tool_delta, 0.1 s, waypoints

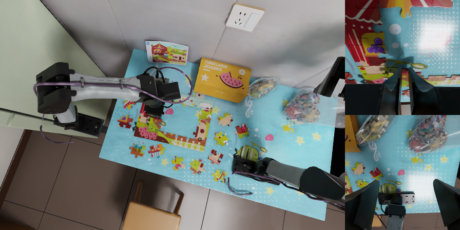R 471 531 164, 12 89 43, 96 0 -27, 86. L -68 800 152, 7 100 1, 98 -7 -21, 10. Camera 832, 0 98 18, 100 0 0

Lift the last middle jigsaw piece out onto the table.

R500500500499500500501 L494493489500500500495
